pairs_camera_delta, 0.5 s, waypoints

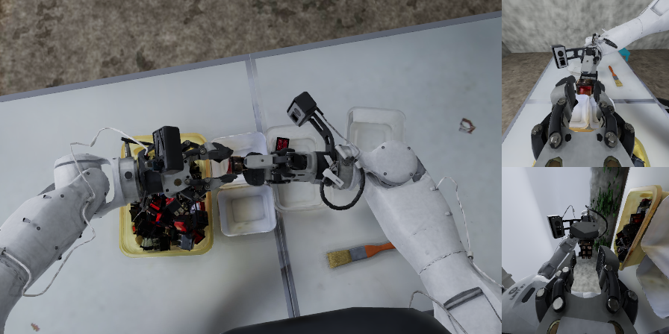R -5 -3 922, -99 -4 -13, -13 23 96, 38. L -37 -2 911, 98 -15 10, 17 96 -22, 30. Camera 1078, 0 -22 -97

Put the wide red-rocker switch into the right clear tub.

R: position x=-10 y=+0 z=-2 rotation rx=+0.0 ry=-0.1 rz=-0.1 grip=-4 | L: position x=+0 y=+0 z=+0 grip=-15
